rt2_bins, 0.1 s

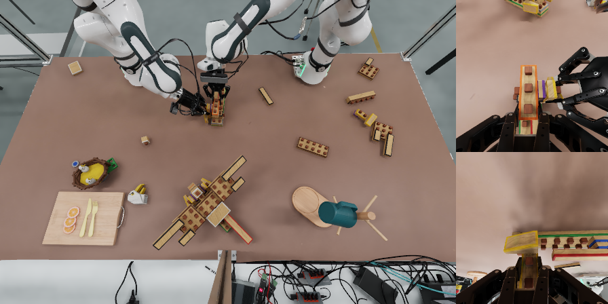R 281 -94 84, 6 71 -70, -100 8 -1, 31. L 250 -45 112, 50 -4 -87, -9 -100 0, 32. Camera 827 28 939, -34 -2 -94, 0 100 -2

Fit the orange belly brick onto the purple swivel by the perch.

0 128 128 128 128 128 128 255 128 130 128 128 128 128 101
